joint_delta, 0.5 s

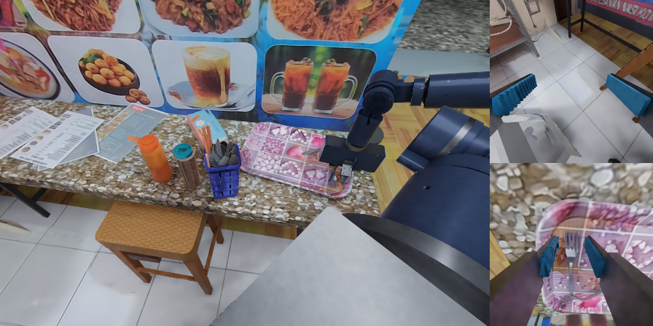R joints 92 -11 65 105 -107 71 -102, 269 -589 54, 1 1 -100, 85 53 1, 34. L joints -81 -95 98 -77 28 22 -25, 579 421 -158, 75 1 -66, -1 -100 -3, 91. Torso joints 557. Base. Head -42 50. Camera 133 -55 682, 48 -43 -76, -67 -74 -1

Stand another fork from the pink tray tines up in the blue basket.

R499494495497493498501500 B500500500
